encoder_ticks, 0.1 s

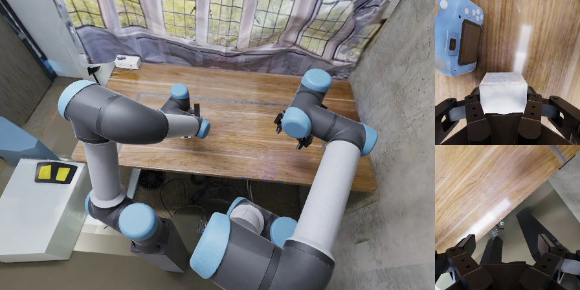R joints -204 -117 116 -89 -90 19, 324 -252 316, -1 0 -100, -68 -73 1, 85. L joints -202 -69 119 -141 -90 60, 518 187 30, 1 0 -100, -99 -14 -1, 49. Camera -193 -15 1067, 53 3 -85, 9 -100 2
-275,712,3373,1039,1019,2260,85,-250,1259,3406,449,1026,2729,49

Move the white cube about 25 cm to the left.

-275,712,3373,1039,1019,2260,85,-245,1257,3406,456,1023,2734,72
